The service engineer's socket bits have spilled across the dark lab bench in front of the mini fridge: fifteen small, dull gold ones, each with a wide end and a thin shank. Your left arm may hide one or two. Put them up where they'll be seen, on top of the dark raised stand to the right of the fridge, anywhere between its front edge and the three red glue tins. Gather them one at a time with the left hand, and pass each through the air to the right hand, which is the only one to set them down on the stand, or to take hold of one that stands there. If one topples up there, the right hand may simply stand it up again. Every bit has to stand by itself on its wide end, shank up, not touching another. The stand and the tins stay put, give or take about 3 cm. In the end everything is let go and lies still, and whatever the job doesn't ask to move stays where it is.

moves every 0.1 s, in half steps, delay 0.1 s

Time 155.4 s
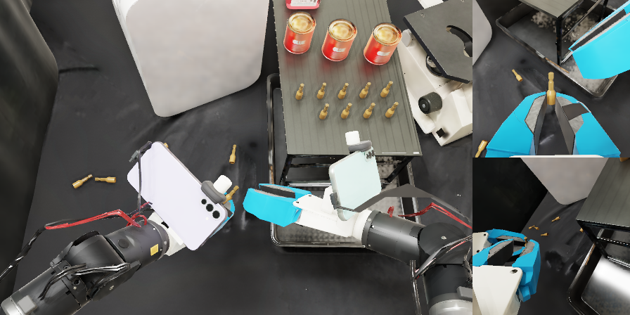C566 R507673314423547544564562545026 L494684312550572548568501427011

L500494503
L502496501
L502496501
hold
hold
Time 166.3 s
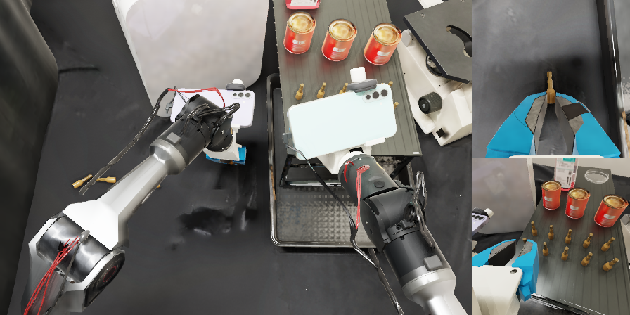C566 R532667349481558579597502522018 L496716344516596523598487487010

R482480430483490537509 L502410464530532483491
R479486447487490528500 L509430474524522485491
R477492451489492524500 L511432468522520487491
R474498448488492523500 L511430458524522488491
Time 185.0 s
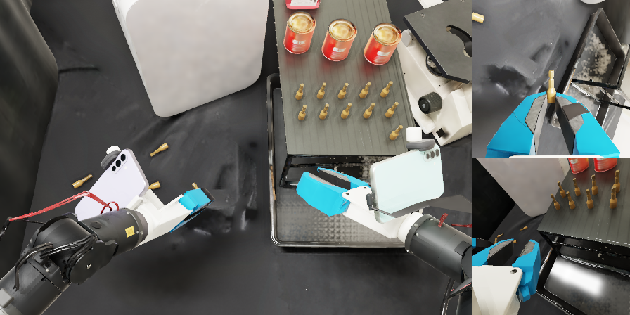C566 R530668319444555562583543536026 L487684311545576547565436541011

R429514475491486518500 L558482513545528493490
R433516480489488519500 L536482515557550520490
R437516484489488519500 L522480511566566542490
R454514488489492514500 L511476508557556540490
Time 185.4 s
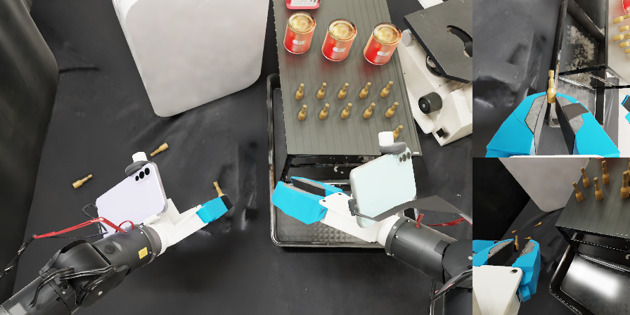C566 R519670316435552555576551541026 L494685311553567552574434510011

R461512489490492513500 L508476506551552538490
R463512490492492511500 L506480505545548536490
R464512488492492511500 L506482502545546536490
R468512489494492511500 L506482502539540531490
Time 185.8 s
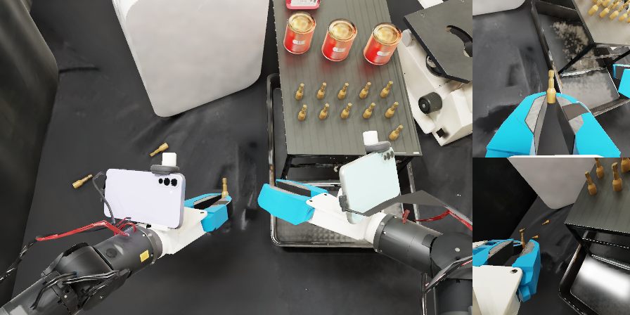C566 R513671315430551551571556542026 L494685312554566553584455470011

R474510491494494508500 L506482502527528520490
R477508491494494508500 L505482504531532523490
R477508491494494508500 L506482502535536526490
R476510492493494510500 L506482502541542533490
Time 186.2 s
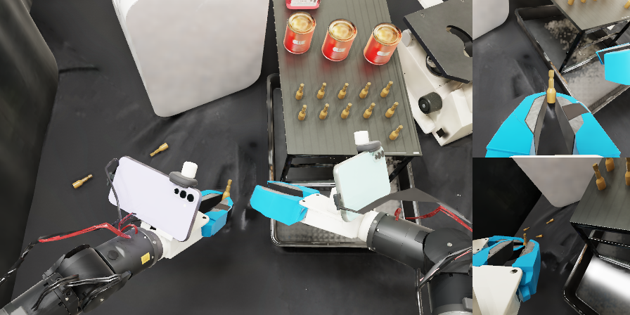C566 R510672315427549548568559543026 L494685312553566553582476448011

R474510491493492510500 L506484502542544534490
R479508492494494508500 L506482502532534524490
R484506491496496505500 L505482504520520513490
R488504489496496505500 L505482504512508501490
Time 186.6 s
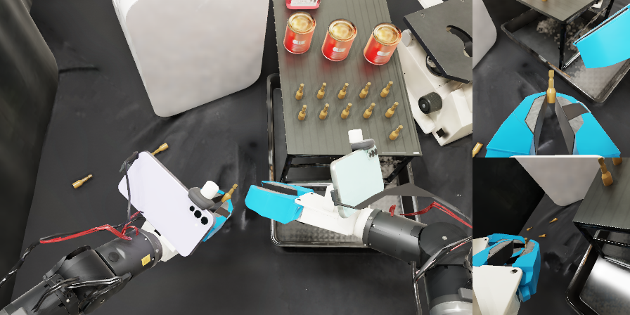C566 R508673315425548545566562543026 L493685312553566553570500429011

R492506491 L506482502505502496490
R492506491 L506482502504500495490
R491504488 L505482504504500495490
R493502490 L505482504
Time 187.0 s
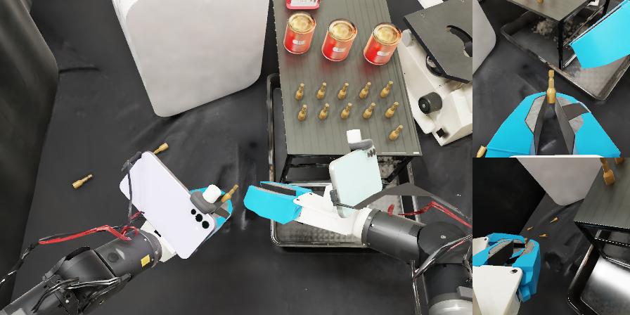C566 R507673315424547545565562543026 L493685312554566553569502427011

R493502492 L505486504
R495500494 L504492501
L503494502
L502496501
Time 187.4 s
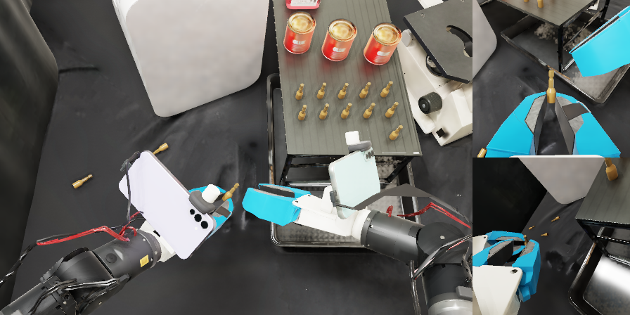C566 R506674314423547544564564543026 L494684312555565553569502427011

hold
hold
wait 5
R482508511
R462516521
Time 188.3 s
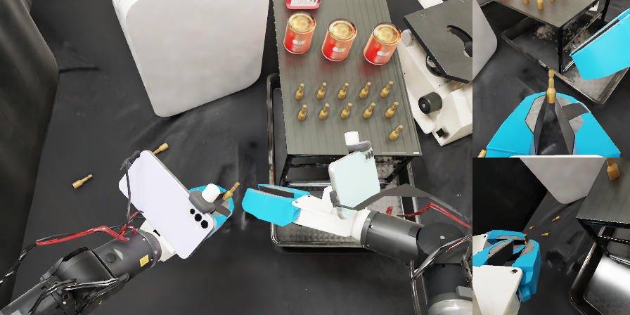C566 R506674314423547543563564544026 L494683313555564554569502427011

R457520528
R466522532
R484514525501504498494
R497508518501504498494
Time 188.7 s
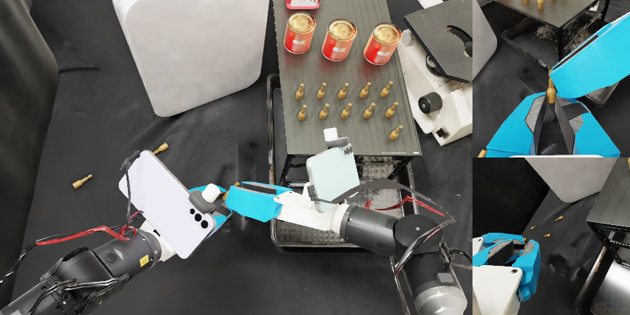C566 R499676316422547542562565544025 L494683313555564554569502427011

R502504511
R504502511
R506502509
R504502508
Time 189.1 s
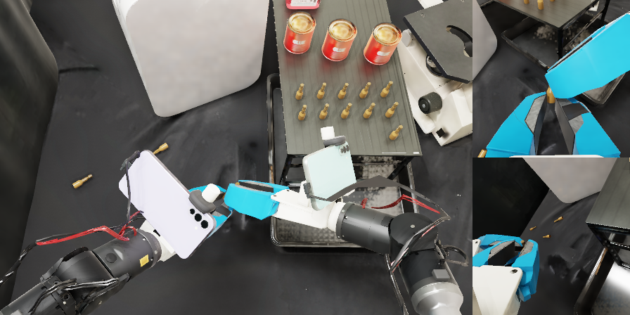C566 R498677317422547542563565543021 L494683313555564554569502427011

R504502508501502498494
R502500504501502498494
hold
hold
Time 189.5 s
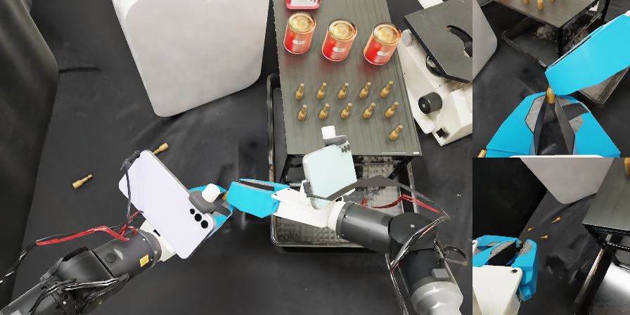C566 R499677318423547543564564543016 L494683313555564554569502427011

hold
hold
R500498500502500501484
R500498500502500501484
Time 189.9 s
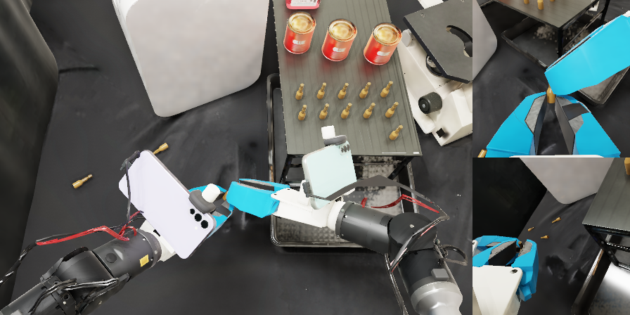C566 R498677318423547543564564543011 L494683313555564554569502427011

R502500501501500498494
R502500501501500498495
R502500501500500500495
L500500500500500500516
L500500500500500500516
L500500500500500500513
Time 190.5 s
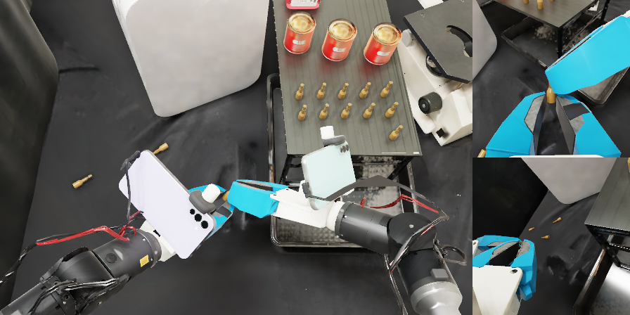C566 R498677318423547543563564543005 L494683313555564554569502427019

hold
hold
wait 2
R508492499 L490490490
R517484497 L480478480
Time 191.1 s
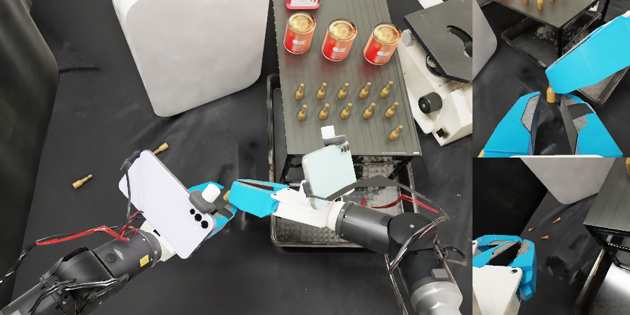C566 R499677318423547543564564543005 L494683313555564554569502427026

R529474504505506494495 L471482479487492500500
R538464509510510487495 L467492481473484500500
R546464512512512484495 L460508490462474501500
R555468520511516481495 L451518496456470499500
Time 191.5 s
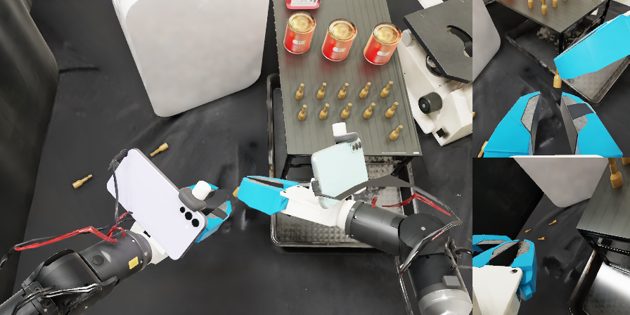C566 R504674319427549547568560543005 L491677310554566553572497430026

R561474522510516483495 L442536507453468503500
R562476524509516484495 L437552511452468504500
R561478522511514486495 L436560515455468504500
R557480520510512487495 L434564518456468505500
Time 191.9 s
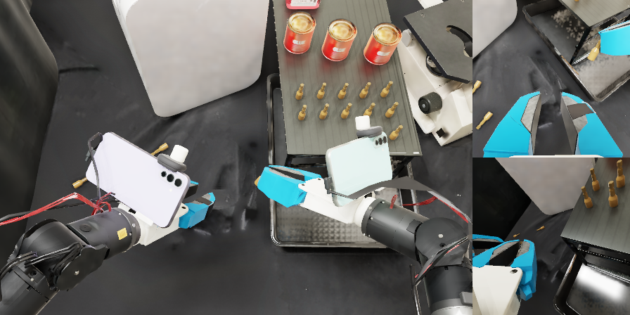C566 R513670323436553556576551540005 L483678313546576547583482448026

R557482517508510486495 L436564522459470505500
R555482516507508488495 L438564524459470505500
R555482516507508488495 L441564523462470504500
R555482516508508486495 L442566522462468504500
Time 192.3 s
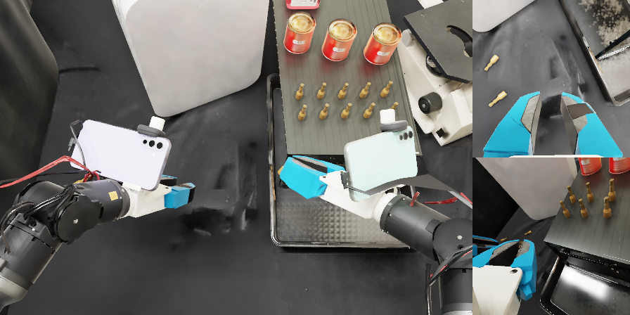C566 R524667326444555562582544536005 L473685319537584539591475467026

R555486516508508486495 L443566520464466505500
R555488516508506486495 L443568520464466505500
R556488519508508486495 L445570521462464507500
R556490519506508485495 L442572522463462510500
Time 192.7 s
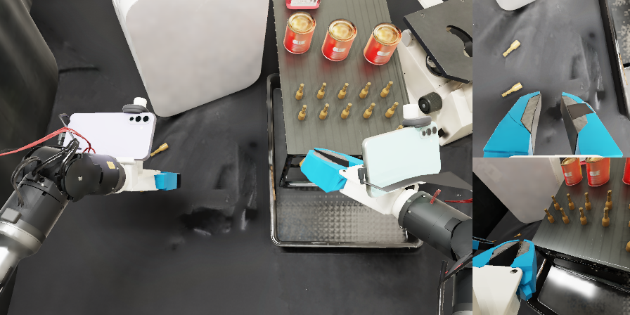C566 R533665329451556566587537533005 L465693325529590531596473489026

R557492520506508485495 L445572517463460513500
R559496521506508485495 L447570511463458513500
R559498524505508484495 L459566502465456514500
R558500526505508484495 L466562495465456514500
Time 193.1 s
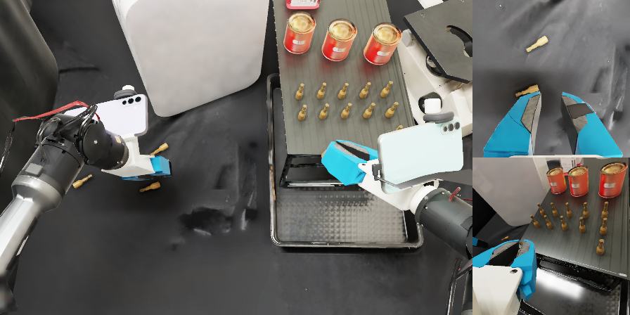C566 R542663332458557571591529530005 L459702331520596522596477514026

R561502528506510482495 L474546488468424503500
R566502532506512482495 L481530481470392493500
R568504533507514480495 L487520478472370484500
R563504532507514480495 L491516478475372484500
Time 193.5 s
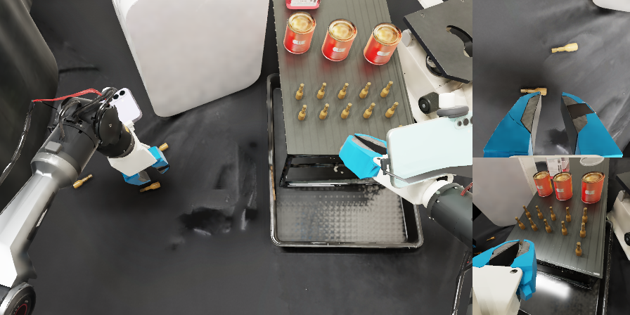C566 R550664335466558574594521526005 L457706333513598516579480558026

R548504526506512485495 L491516478478404489500
R539506524506512485495 L491516478480418490500
R532508521505510486495 L489516482480430493500
R529510519502510487495 L489516482482434494500
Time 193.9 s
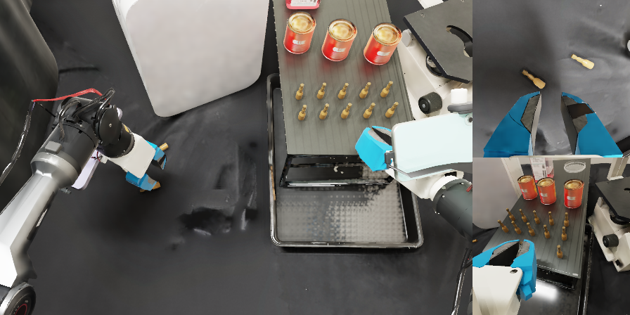C566 R558664339477558578597512521005 L458706334512598516534480592026

R524510515501508488495 L489516482484442495500
R520510513502508491495 L487516480485450496500
R518510516503508490495 L487516480485438494500
R515512516504508488495 L487516480482424491500
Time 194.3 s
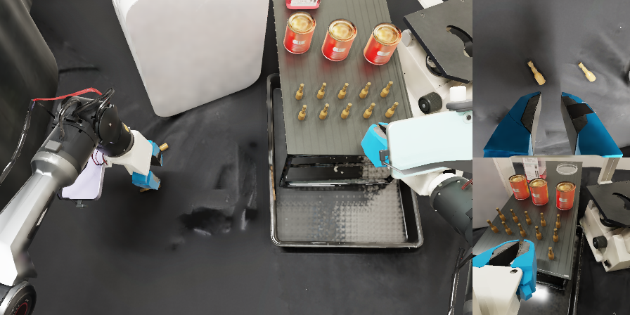C566 R561664341483558580598505517005 L458706335512598516502483599026

R514512518504510488495 L485516479480412490500
R512510514504508491495 L485514479483436493500
R508504509504506495495 L485514479487464498500
R506500505 L485514479490488503500
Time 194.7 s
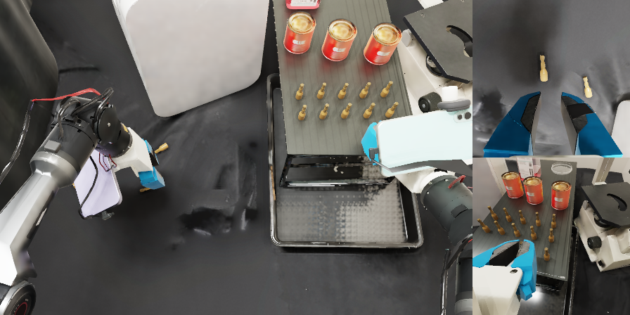C566 R563666343489558581599500514005 L458706335511598516463490592026

R505498504 L487514480492496504500
R503496502 L487514480492496504500
R503496502 L487514480492498504500
R503498502 L490512483493498502500
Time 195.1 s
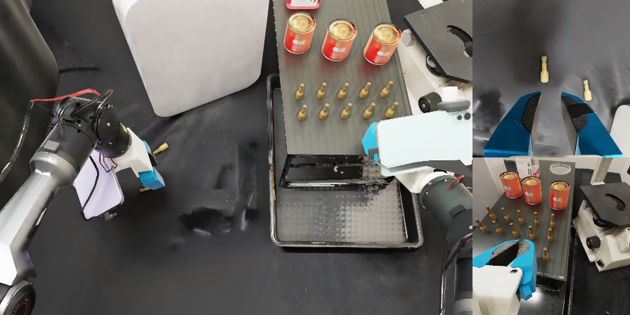C566 R563667343490558581599499513005 L457707335511598515460491591026

L492508487
L496506492
L497504498
L498502499
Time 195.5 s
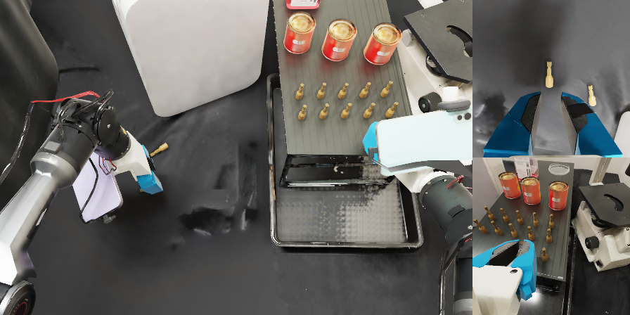C566 R563667343490557581599499513005 L456708333510599513459492591026

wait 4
R500504500 L502516501497502500500
R500510500 L503530502494502501500
R500512500 L503540502493502502500
R497510500 L504538505
R497506500 L505530506
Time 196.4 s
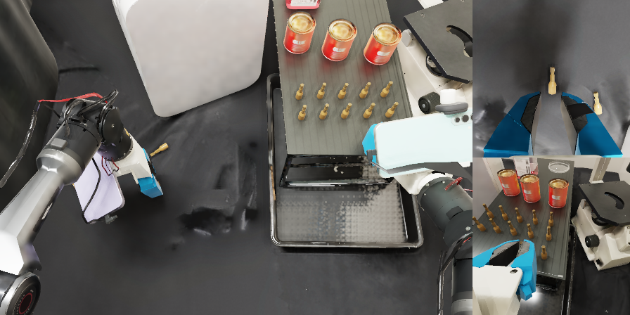C566 R564668343491558581599498513005 L456712332508599508459496591026

R499504502 L507524510500502500500
R499504502 L509520512
R499504502 L509520512
R499504502 L508520513500502500500
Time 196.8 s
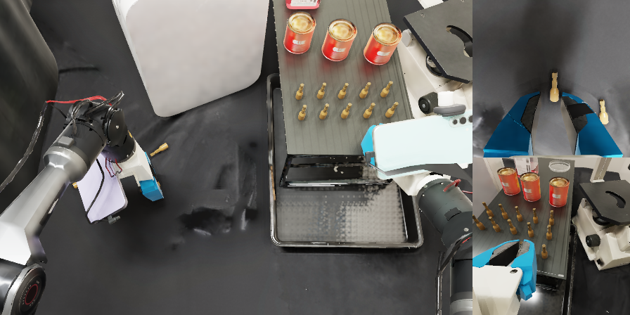C566 R563669343490557581599498513005 L456716331508600506459498591026

R499506502 L507520510
R497506500 L507512510
R497504500 L509504514
R498504499 L509500514
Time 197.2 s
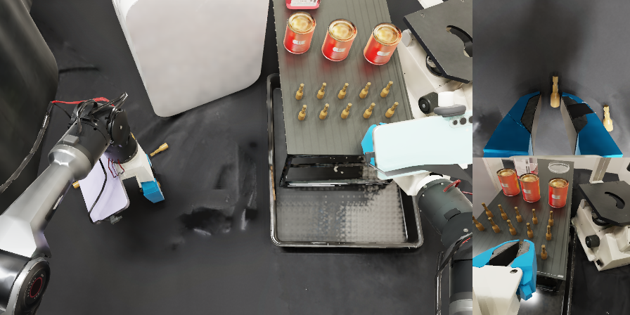C566 R564669343491557582599498512005 L456719331507600504459499591026

R498506499 L508500513
R498506499 L508500513
R496504499 L508498513
R496504499 L506500512
R498504499 L507500508
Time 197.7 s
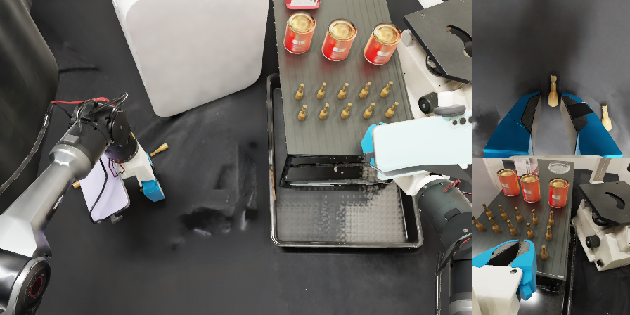C566 R563669344491557582599498513005 L456719332507600505459498591026

R498504499 L504498505
R498504499 L503498502
R498504499
hold
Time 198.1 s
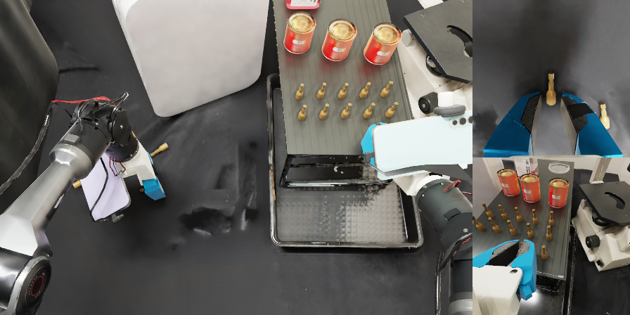C566 R563669344491556582599498513005 L456719333508600506459498591026

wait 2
R498502499497498500514 L500500500500500500485
R498504499497498500514 L500502500500500500485
R498502499497498500510 L502502501500500500487
R503498502 L500502500500500500494
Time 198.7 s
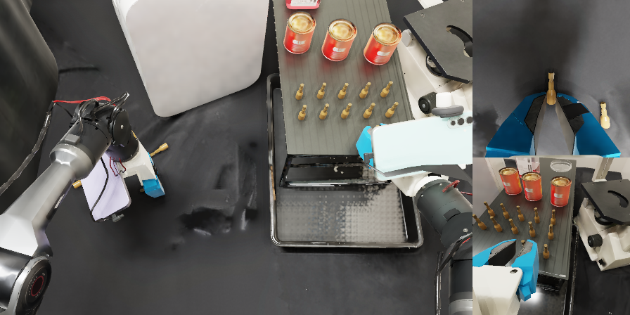C566 R562670343489557581599499514017 L456719333508600506459498591012

R505496504
R506494505
R506494505
R507480488 L500484497
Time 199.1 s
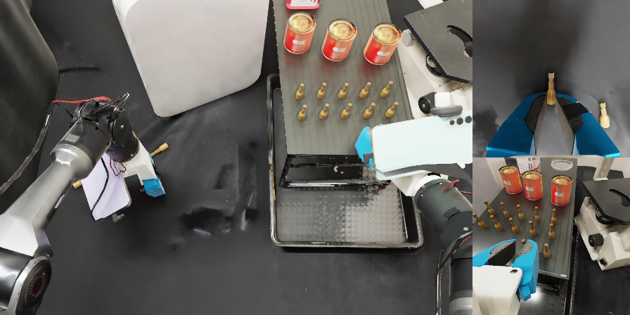C566 R562670343489558581599499514018 L456719333508600506459497591011

R507468468 L498466496
R495468456498494509500 L503450492506510495490
R483470455495488516500 L508442486514520491490
R467474458495482521509 L519430474520528487490
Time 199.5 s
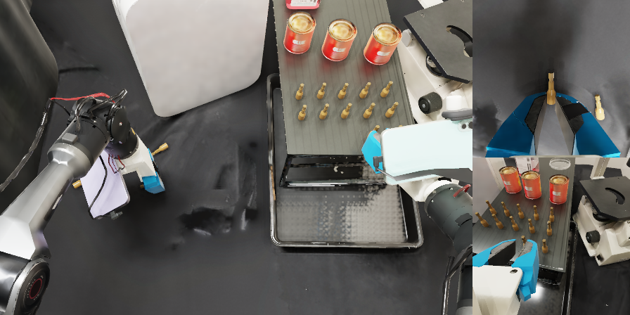C566 R564668339488559580599502514018 L457715334509599509463495593011

R451476459498480523509 L535426466523530482490
R459482472500486517500 L529446477518520486490
R458484476500488513500 L537446477520518487490
R457484478500488513500 L545444473518518489490
